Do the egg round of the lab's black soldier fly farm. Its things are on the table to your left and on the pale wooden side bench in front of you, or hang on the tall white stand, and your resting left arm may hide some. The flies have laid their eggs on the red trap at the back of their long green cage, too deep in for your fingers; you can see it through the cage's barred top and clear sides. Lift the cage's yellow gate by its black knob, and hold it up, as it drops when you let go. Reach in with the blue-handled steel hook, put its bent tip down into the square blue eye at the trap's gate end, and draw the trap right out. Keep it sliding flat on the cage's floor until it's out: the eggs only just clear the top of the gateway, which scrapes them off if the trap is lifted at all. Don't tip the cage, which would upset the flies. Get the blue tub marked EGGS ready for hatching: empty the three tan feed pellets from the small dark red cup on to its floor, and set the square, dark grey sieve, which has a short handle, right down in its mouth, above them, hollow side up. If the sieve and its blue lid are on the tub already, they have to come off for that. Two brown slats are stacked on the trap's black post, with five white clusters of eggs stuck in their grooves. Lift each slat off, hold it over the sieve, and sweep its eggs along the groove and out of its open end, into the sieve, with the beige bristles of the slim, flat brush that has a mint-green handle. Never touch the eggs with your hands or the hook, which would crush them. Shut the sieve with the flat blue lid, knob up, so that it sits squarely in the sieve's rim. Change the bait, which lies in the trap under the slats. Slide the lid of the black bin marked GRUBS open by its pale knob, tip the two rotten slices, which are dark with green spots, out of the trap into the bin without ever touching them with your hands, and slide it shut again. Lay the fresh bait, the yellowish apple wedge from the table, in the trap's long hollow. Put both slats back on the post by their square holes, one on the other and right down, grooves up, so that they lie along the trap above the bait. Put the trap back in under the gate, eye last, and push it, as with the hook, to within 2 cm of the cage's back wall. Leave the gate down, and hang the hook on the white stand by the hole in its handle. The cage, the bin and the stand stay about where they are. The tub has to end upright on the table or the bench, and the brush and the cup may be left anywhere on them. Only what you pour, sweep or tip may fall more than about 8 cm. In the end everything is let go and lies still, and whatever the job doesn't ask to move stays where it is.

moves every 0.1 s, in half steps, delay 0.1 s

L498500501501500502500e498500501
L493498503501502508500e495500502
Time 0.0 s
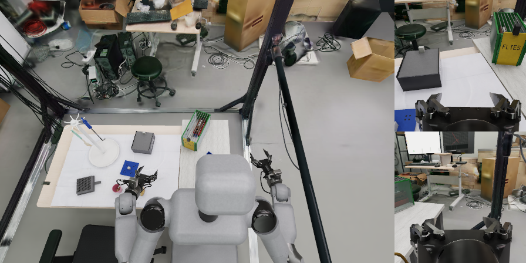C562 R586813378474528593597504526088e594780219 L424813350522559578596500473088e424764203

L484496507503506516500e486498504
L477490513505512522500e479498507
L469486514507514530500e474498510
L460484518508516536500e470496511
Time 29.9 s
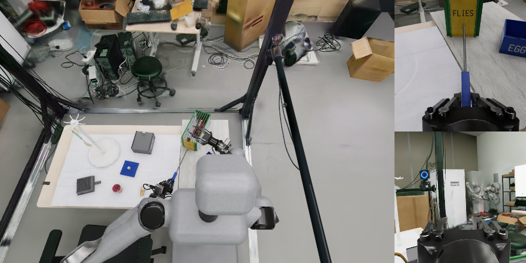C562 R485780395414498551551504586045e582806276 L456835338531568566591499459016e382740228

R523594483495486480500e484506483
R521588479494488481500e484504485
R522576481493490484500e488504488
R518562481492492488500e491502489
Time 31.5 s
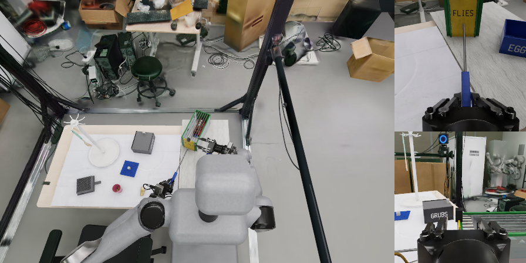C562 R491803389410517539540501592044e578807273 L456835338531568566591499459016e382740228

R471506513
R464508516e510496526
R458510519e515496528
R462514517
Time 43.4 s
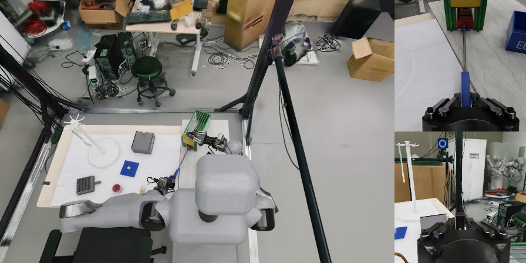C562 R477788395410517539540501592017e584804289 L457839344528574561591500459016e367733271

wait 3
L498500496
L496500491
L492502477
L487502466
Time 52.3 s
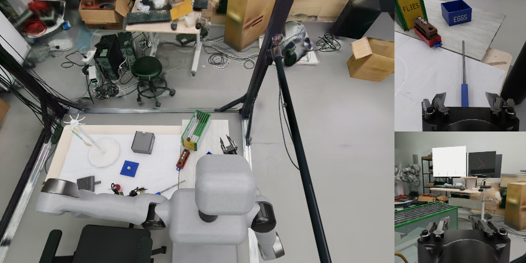C562 R536803399466509594594501534039e582800241 L422826311564571531544500410074e376683280

R522502499502510499500 Le494508459
R515502500500508500500
R512500501
R512498501500504500500e513496501
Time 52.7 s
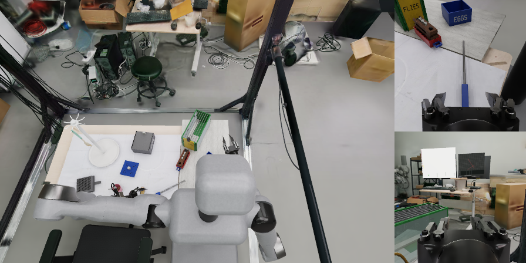C562 R538803399471509595596501529039e583799241 L422826311564571531544499410074e376683276

R515500500500506500500e516494502 Le497508469
R513500499500506500500 Le497508464
R511500500500506500500
R509500500
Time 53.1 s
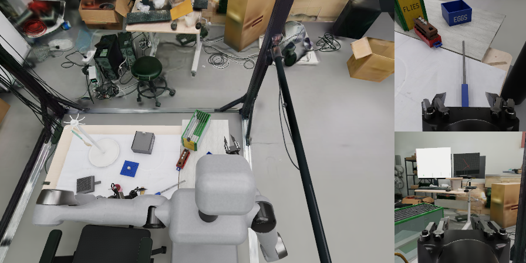C562 R541803400475509597597501525039e584799240 L422826311564571531544499410074e376684272

R504500500
Re510498502 Le498506481
Re510498502 Le497506484
hold
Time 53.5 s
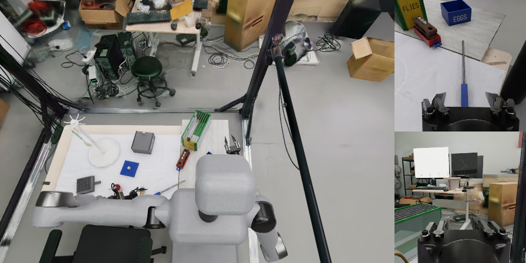C562 R542803400476509597597501524039e585798240 L422826311564571531544499410074e376684271

hold
hold
L508504503501502497500e496508502
L529508515502502495500e489520514
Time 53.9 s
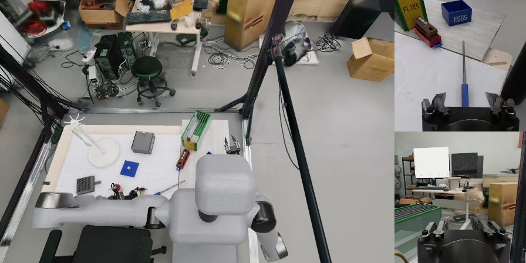C562 R542803400476509597597501524039e585798240 L423826311564570531544499410074e375686272

L556512532506500489500e482536528
L589514545508498483500e475556538
L615514551509496476500e471576537
L629508558509490472500e472592530
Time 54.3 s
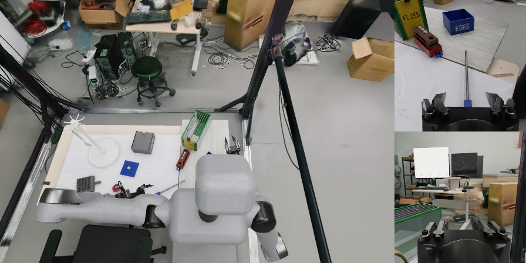C562 R542803400476509597597501524040e585798240 L438829321570561536545500411074e371696276

L631502561508482470500e473604519
L623492563510474469500e478608501
L601482564510466469500e485610481
L573478564507460473500e493602459
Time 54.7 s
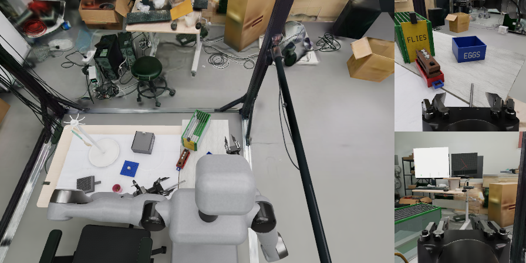C562 R542803400476509597597501524040e585798240 L461829334573543553561495421074e367716277

L540478563505456476500e500588447
L509478558504456480500e505574434
L476484553502452486500e508560422
L462490537500458491500e512540429
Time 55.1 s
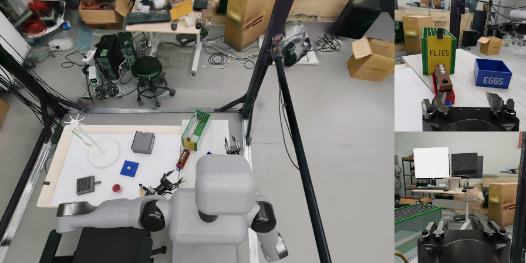C562 R542803400476509597597501524040e585798240 L464826345560533573579489440074e367730269

L464494523500470496500e510522449
L477496513499482498500e506510469
L493496503499494498500e503502488
L501494502
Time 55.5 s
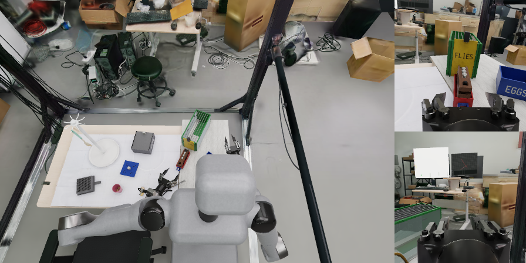C562 R542803400476509597597501524040e585798240 L458825350546532583589486456074e368735259

L503496501
L503496501
L503496501
L503498501
L503498501
hold
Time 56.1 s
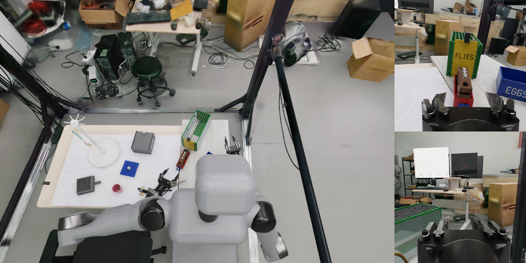C562 R542803400476509597597501524040e585798240 L458825350546532583589486456074e368735258

hold
L491498504500492500500e504506489
L457498517498470496500e511520457
L404500521498442495500e529534414
L344508505494418496500e548538377
